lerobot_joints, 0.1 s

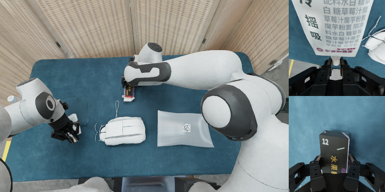R joints -2 45 34 -106 5 147 -33, 544 128 38, -14 41 -90, 8 -90 -43, 49. L joints 7 -3 20 -155 0 120 -47, 232 361 94, -46 -27 -85, 48 -88 1, 15. Camera 126 7 872, 40 3 -92, 4 -100 -2
{"right_j1.pos": -2.1, "right_j2.pos": 44.8, "right_j3.pos": 33.7, "right_j4.pos": -105.6, "right_j5.pos": 5.4, "right_j6.pos": 147.1, "right_j7.pos": -32.8, "right_grip.pos": 58, "left_j1.pos": 7.3, "left_j2.pos": -3.5, "left_j3.pos": 19.8, "left_j4.pos": -155.0, "left_j5.pos": -0.4, "left_j6.pos": 119.6, "left_j7.pos": -46.8, "left_grip.pos": 18}

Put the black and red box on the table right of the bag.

{"right_j1.pos": -15.2, "right_j2.pos": 50.0, "right_j3.pos": 44.0, "right_j4.pos": -108.8, "right_j5.pos": 12.2, "right_j6.pos": 150.1, "right_j7.pos": -46.0, "right_grip.pos": 57, "left_j1.pos": 7.2, "left_j2.pos": -5.1, "left_j3.pos": 19.5, "left_j4.pos": -155.4, "left_j5.pos": 0.1, "left_j6.pos": 118.5, "left_j7.pos": -47.5, "left_grip.pos": 0}
